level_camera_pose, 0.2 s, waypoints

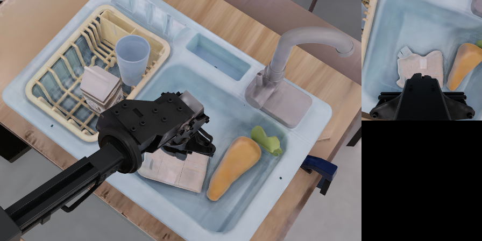R -5 644 207, 3 100 9, 96 0 -29, 0. Camera 710, 0 93 36, 100 0 0
R499661302503600509596500471000

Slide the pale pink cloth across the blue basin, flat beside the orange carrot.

R499662302503599510596500471000
